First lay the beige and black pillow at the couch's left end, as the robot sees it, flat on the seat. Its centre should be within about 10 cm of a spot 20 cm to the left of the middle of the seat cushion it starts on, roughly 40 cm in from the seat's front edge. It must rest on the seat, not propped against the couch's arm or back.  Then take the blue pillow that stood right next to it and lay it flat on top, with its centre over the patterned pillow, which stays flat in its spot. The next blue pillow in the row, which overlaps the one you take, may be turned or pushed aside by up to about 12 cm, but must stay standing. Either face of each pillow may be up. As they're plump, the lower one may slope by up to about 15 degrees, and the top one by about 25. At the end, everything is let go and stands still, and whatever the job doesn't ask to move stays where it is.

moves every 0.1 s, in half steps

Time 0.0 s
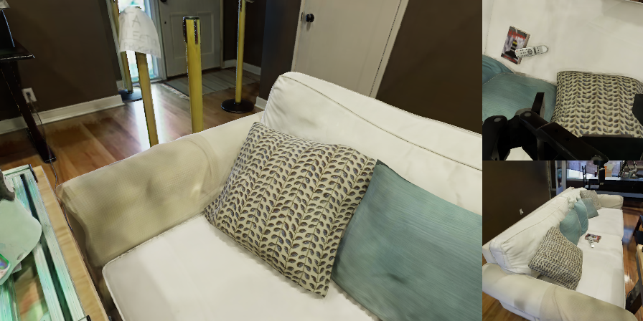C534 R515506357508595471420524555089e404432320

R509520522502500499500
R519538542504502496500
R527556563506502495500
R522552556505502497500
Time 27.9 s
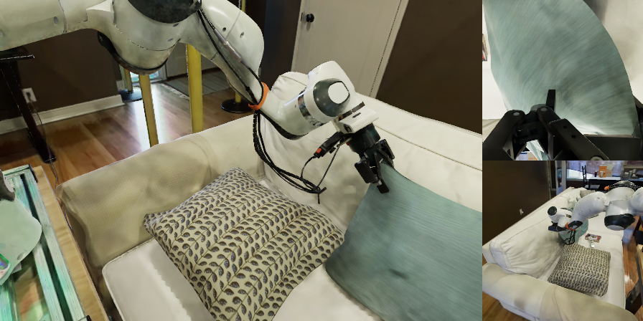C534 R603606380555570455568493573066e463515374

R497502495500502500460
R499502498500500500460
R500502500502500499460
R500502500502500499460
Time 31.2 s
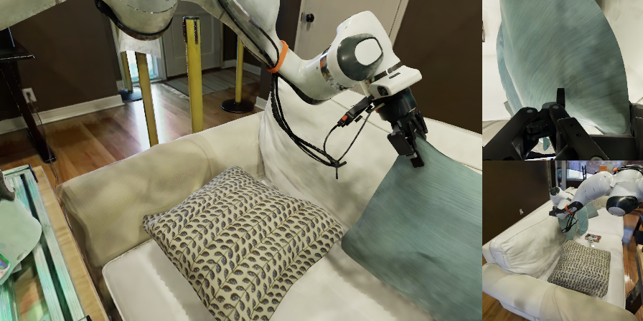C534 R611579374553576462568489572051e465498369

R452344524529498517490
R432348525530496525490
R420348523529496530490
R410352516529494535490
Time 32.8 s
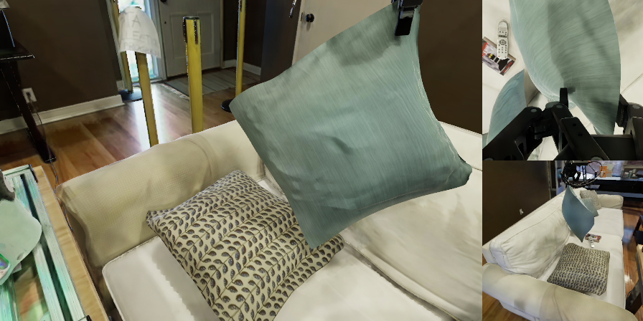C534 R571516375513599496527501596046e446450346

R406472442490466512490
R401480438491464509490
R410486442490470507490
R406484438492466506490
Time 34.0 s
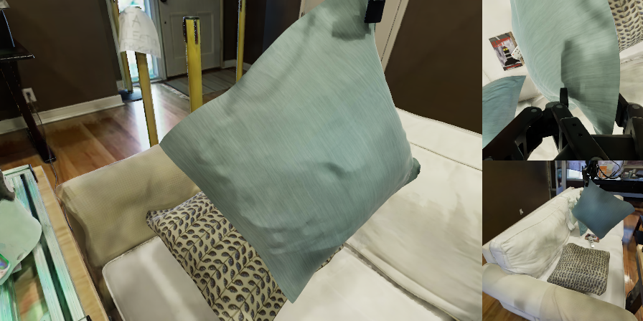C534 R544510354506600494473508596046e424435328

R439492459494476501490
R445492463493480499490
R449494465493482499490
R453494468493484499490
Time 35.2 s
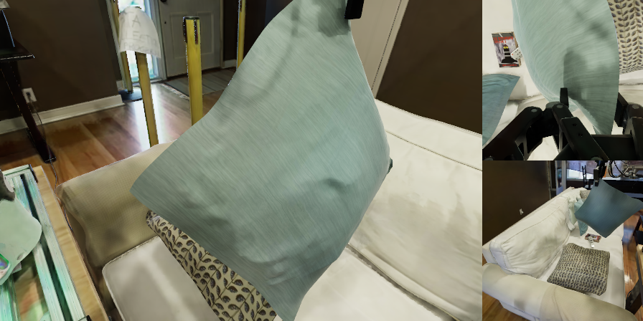C534 R534509346505600494453508588045e414433319

R479496484495498498490
R481496485495500498490
R484498486495500498490
R484498486495500498490
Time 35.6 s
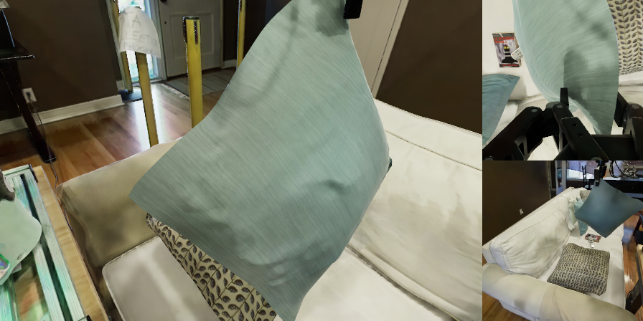C534 R533509345506600493453509588045e413433319

R483498488
R487496496
R491498500
R496498504
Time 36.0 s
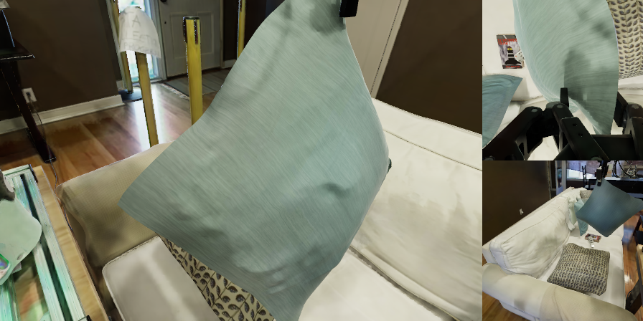C534 R531508343506599492452510587045e411433317

R500500504
R504502503
R504502500
R505502497
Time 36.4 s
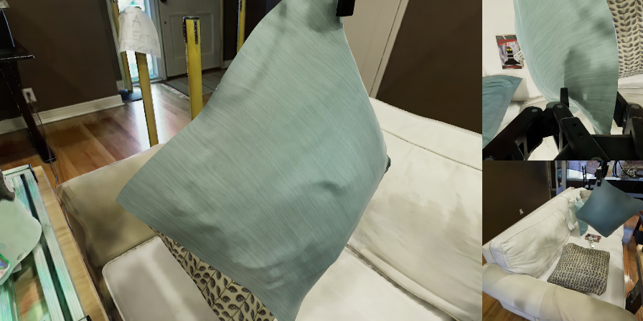C534 R531508344506599492453510588045e411433317

R505502497
R504502500
R504500500
R505500502
R505500502
R504500500
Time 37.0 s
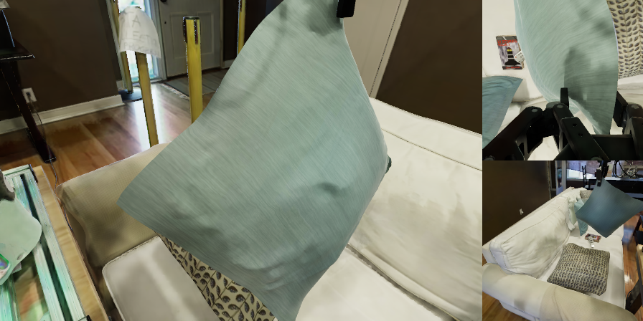C534 R531508344506599492453510588045e411433317

R504500500
R504498500
R504496500
R504496500
R504496500
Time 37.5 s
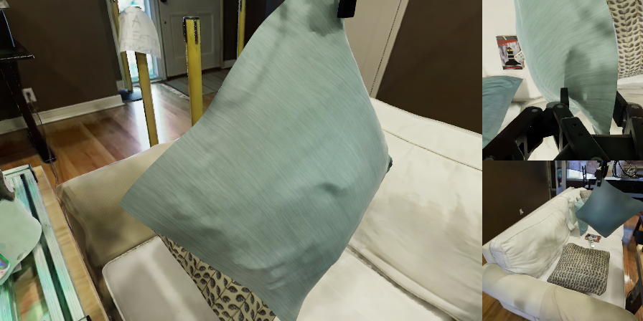C534 R531508344506599492453510588045e411433317

hold
hold
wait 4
R488514526494498496490
R479526551489496492490
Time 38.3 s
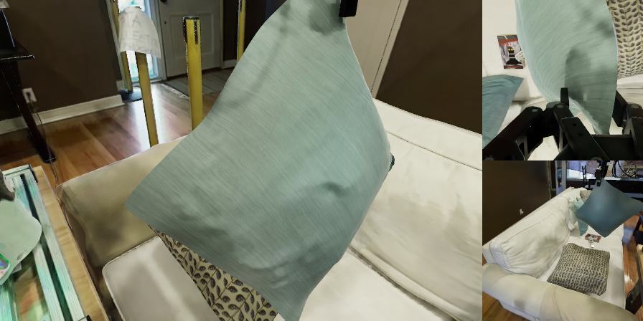C534 R531508345507599491453512587045e411433317

R471538571484494490490
R462546584483492488490
R457550584483492488490
R459546574485492488490
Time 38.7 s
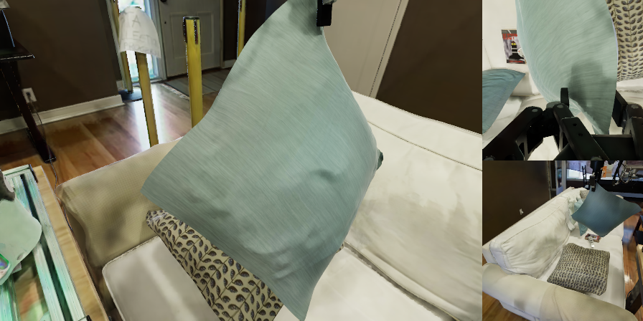C534 R528513356512598483450521584045e411432319

R459546570485494488490
R461546569484494486490
R461546569484494486490
R458550568484494486490
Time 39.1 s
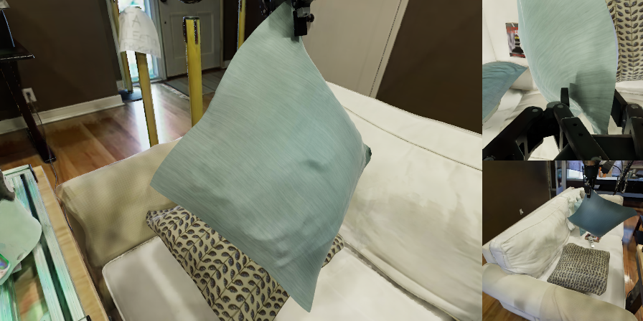C534 R523520369519595475449532580044e411432322

R453554566484494486490
R453554562484496486490
R450556556481496485490
R446558554481498485490
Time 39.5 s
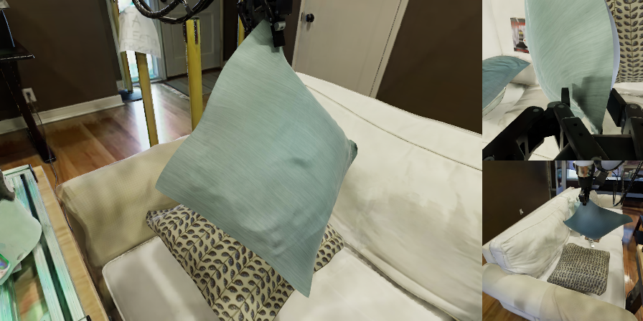C534 R517526379525591468450541576043e411433326

R447556547484498486490
R446558545484500486490
R446556543484500486490
R446556543481500485490
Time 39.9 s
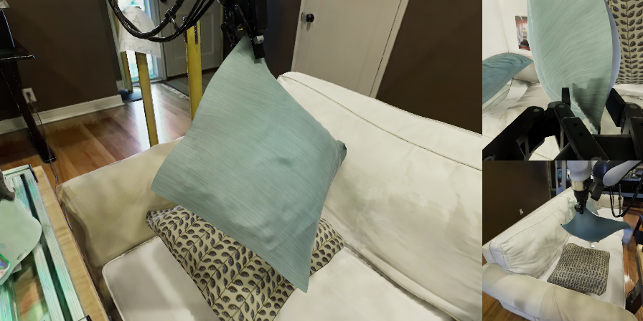C534 R509535389533586461453551572042e413434332

R444558544481500485490
R443558542479500486490
R445554537478502487490
R447556533477502485490
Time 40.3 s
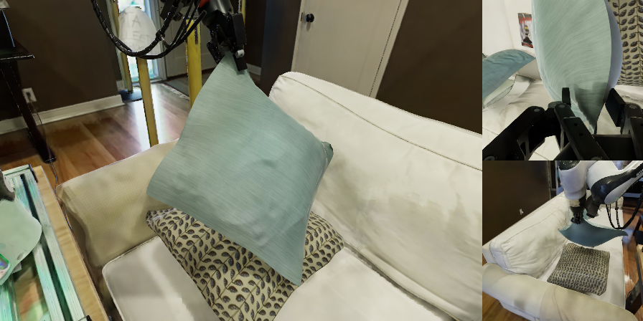C534 R501544399539580455456559568042e415436340

R453556535477502485490
R458554532478504487490
R459560534478504487490
R459566534478504487490
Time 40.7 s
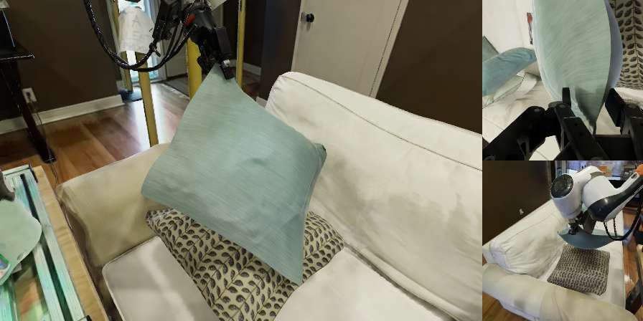C534 R495552406545573449461568562041e418439350

R462564528480504488490
R461570529480504488490
R460574531480504488490
R461572529483504488490
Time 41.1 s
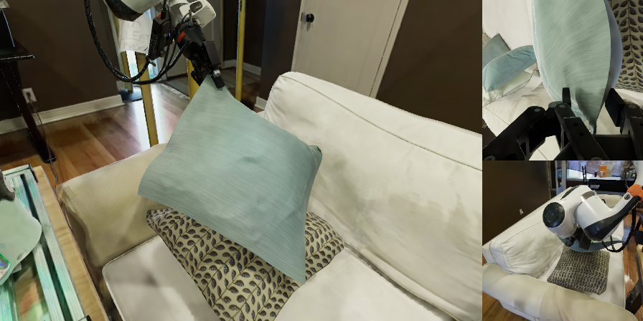C534 R490560412551565443466576556041e420445361

R459580530483506488490
R459584530481506489490
R464576522484506490490
R466582522482506491490
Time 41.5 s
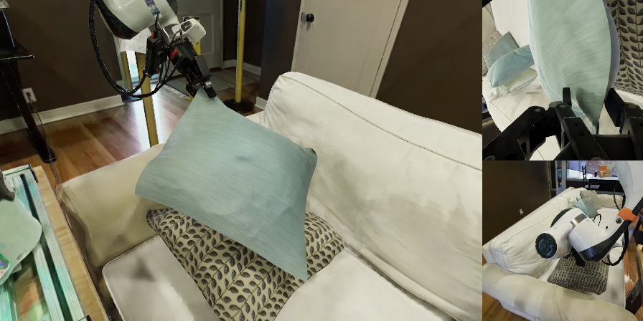C534 R485569419554557439471581550041e421453372

R467588519481506489490
R475570508485506492490
R473578509485506492490
R471584510485506492490
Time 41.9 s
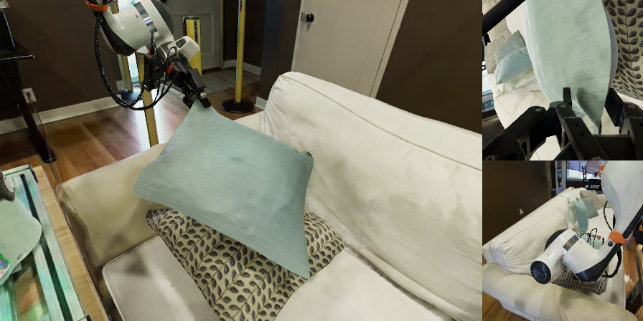C534 R481579423557550435475586545040e421463382

R478570505487506493490
R476578505487506491490
R478580505487506491490
R481568498487506493490
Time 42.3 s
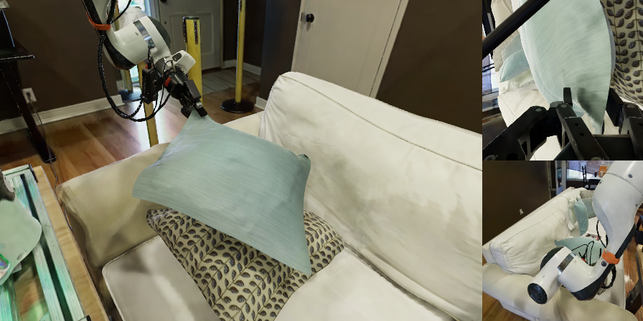C534 R478587427560544433479589540039e420473389

R484570495487506493490
R488566490490506494490
R492564488490508494490
R495552485492508497490
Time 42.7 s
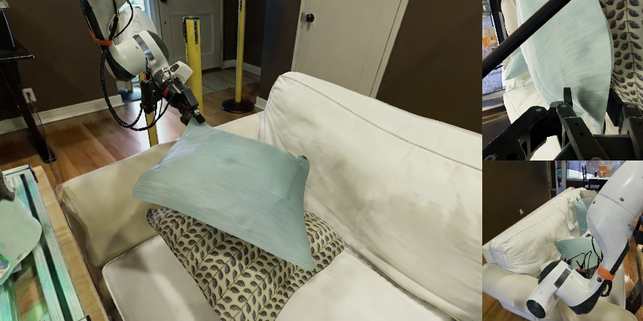C534 R476593429561538431483592536039e419481394

R494552483493508499490
R495552480496506500490
R494550479496506500490
R493550477496506500490
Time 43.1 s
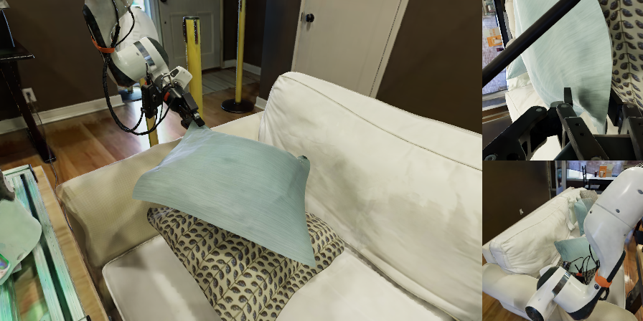C534 R476597430562536430485593535039e418486396

R495550476494506501490
R495550476494506501490
R496552475494506501490
R495548473496506502490
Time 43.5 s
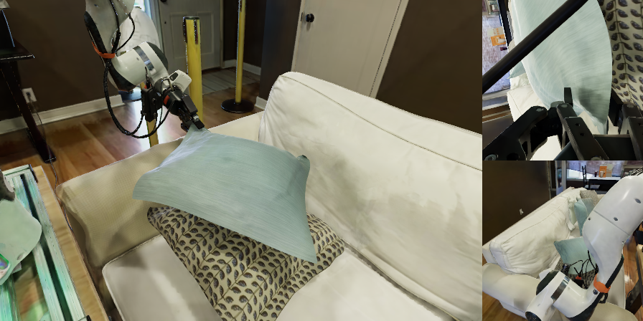C534 R476599431563534430486593533038e417490397

R497542472496506502490
R496536470497508504490
R498532470497508504490
R498532470497508504490
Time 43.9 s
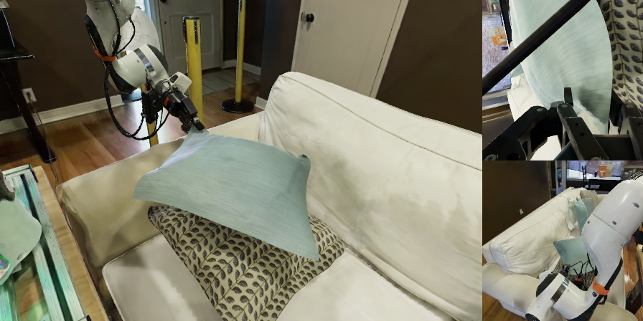C534 R476600431563533430487594533038e417491398

R495530469497508504490
R495528469497506504490
R495526471498506505490
R495524471498506505490
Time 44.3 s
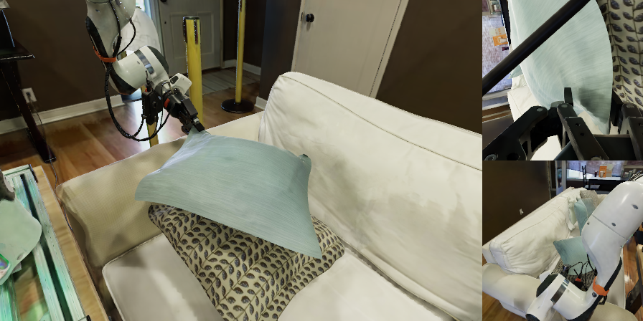C534 R476601430563533430487594532038e417492398

R495524471498506505490
R495524471498506505490
R495524471498506505490
R495524473498506505490
R495524473498506505490
R495522473498506505490
R495522473498506505490
R495522473498506505490
R495522473500506504490
R495520473500506504490
R496520475500506504490
R496520475500506504490
R496520475500506504490
R496518475500506504490
R496518475500506504490
R496518475500506504490
R496518475500506504490
R496518475500506504490
R496518475500506504490
R497518477500506504490
R497518477500506504490
R495518478500506504490
R495516478500506504490
R495516478500506504490
R495516478500506504490
R495516478500506504490
R495516478500506504490
R495516478500506504490
R495516478500506504490
R495514478500506504490
R496514479500506504490
R496514479500506504490
R492492479500506504490
R487470479499506503490
R484450477497506504490
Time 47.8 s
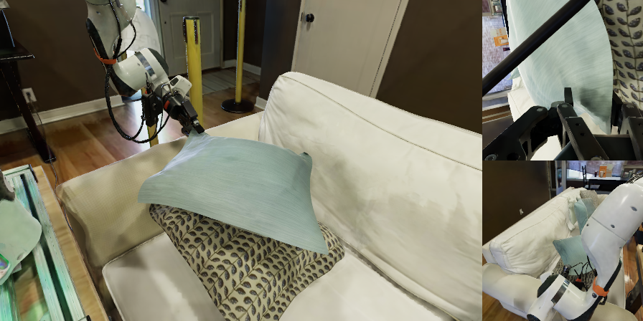C534 R476602430562533429487594532038e417492398

R478430475496506502490
R468432467496504502490
R460438460
R460458460
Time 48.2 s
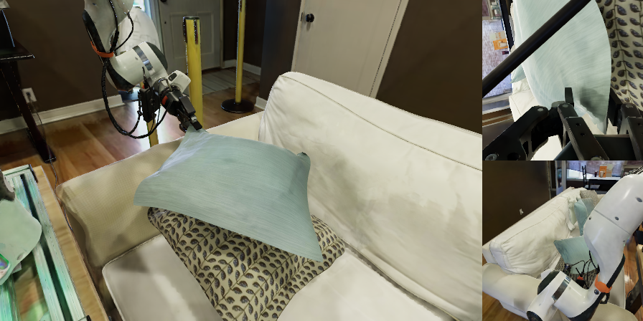C534 R474598428561534428487594533037e417488397

R463478463
R472494467
R480502474
R484508481
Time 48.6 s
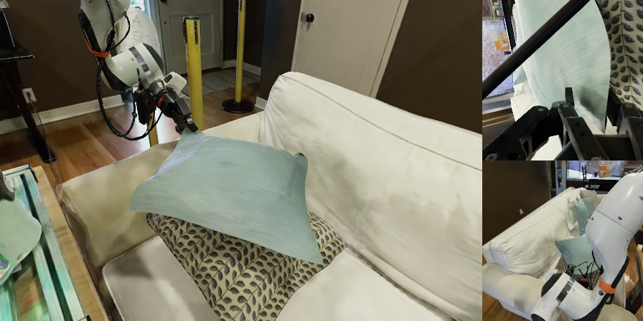C534 R471599425561533428487594532036e417487396

R486506485
R488510486
R489514487
R492518488
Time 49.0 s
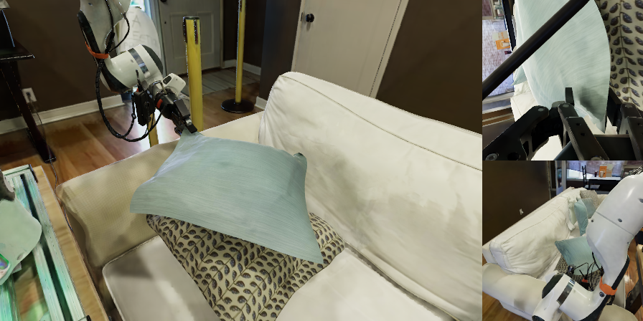C534 R471599425562532428487594531036e416488397

R495522489
R495526489
R496522491
R496520493
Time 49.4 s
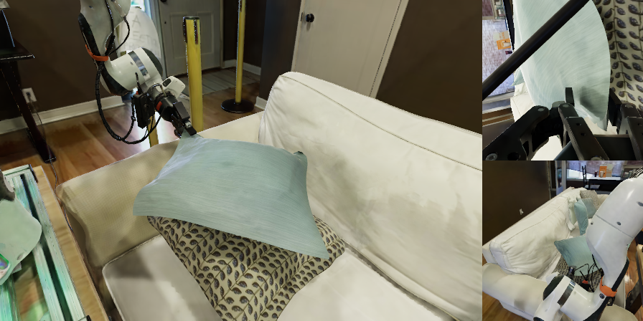C534 R470601424562532428488594531036e416489397

R497514495
R498512496
R498510496
R496510497
R496510497
R496510497
R496508497
R496508497
R496508497
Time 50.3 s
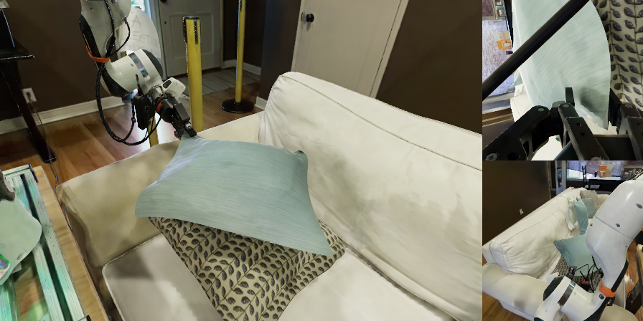C534 R471602424562531428488595530036e416489397

R496508497
R497506499
R497506499
R497506499
R497506499
R497506499
R497506499
R497504499
R497504499
R497504499
R497504499
R497504499
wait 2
R497478499
R496454500504500503490
R493428499504500504490
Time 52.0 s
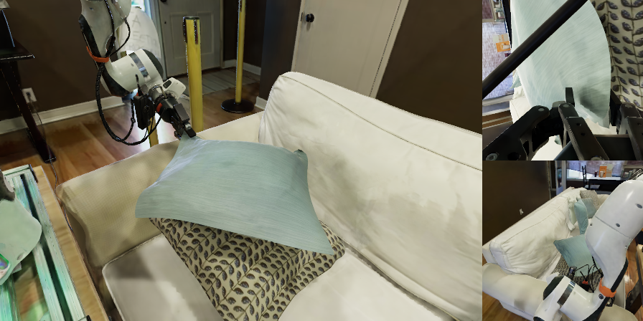C534 R470602424560532427487594531036e416489397

R492406497505500506490
R480404488503498505490
R470410477
R458426465497494504490
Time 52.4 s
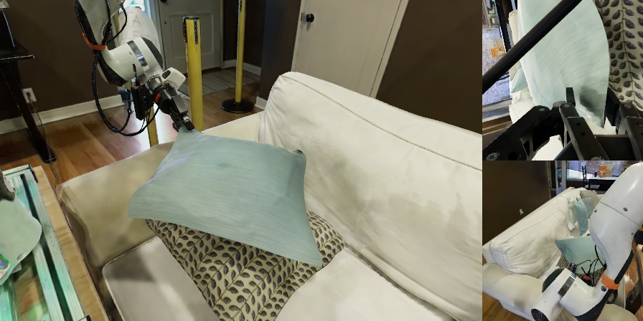C534 R469595423558536427486593535034e416482395

R444440456496494502490
R446460460497494499490
R453474465496496497490
R466492477496496497490
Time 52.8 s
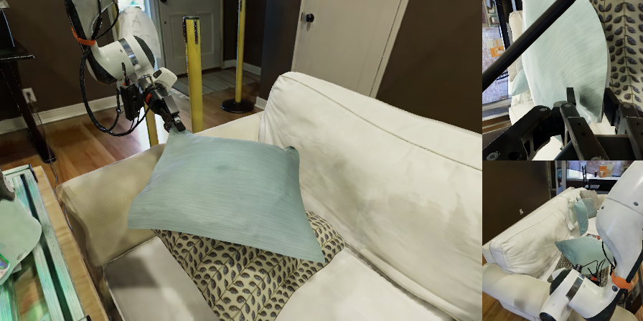C534 R463595419559536427485593534033e415478393

R477504485496496496490
R484502490
R489512492
R493516495
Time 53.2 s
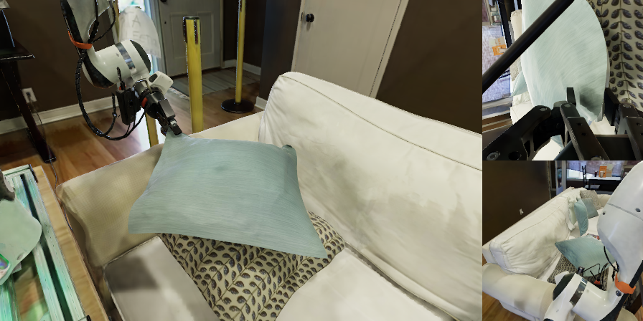C534 R461597418560535428486593533033e413479394

R496520497
R500514500
R501516502497498499490
R502514504
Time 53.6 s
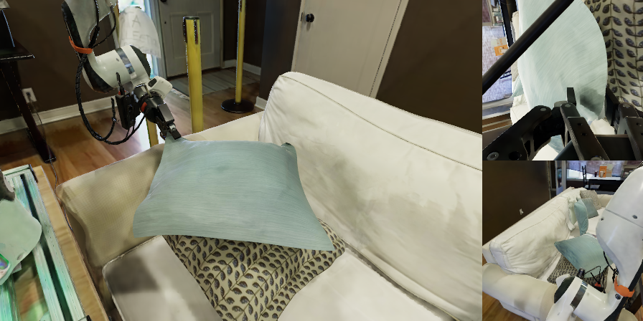C534 R460600416560533427487594532033e413481395

R503516505
R504516507
R504518507499498498490
R504514507
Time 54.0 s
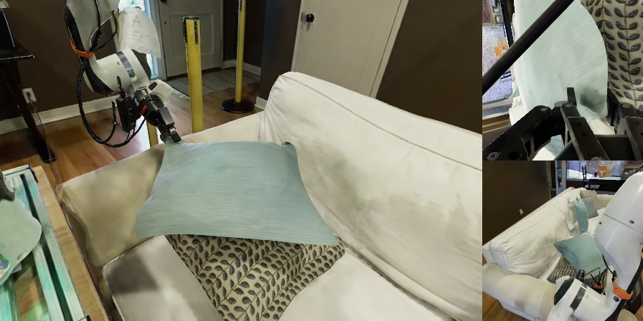C534 R460602416559533427487594532032e413483396

R504510507
R504504507
R505500506
R505498506
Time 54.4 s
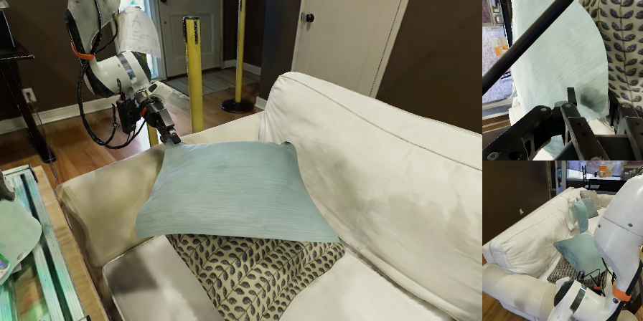C534 R460604417560533427487594532032e413485396

R505498506
R505498506
R505498506
R504496504
R504496504
R503496505
R502496504
R502496504
R502496504
R502496504
R502498504
R504498503
R504498503
R504498503
R504498503
R504498503
hold
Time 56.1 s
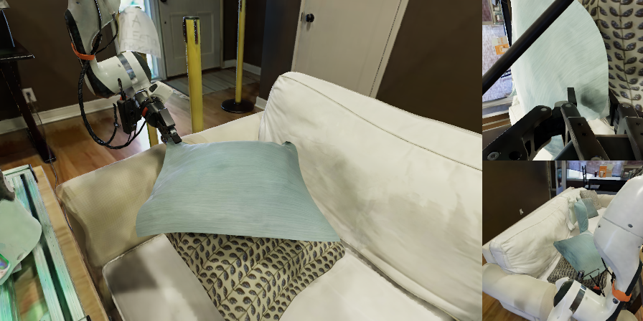C534 R461604417560533427487594531032e413485396

hold
hold
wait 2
R500498500500500500540
R497498499500500500540
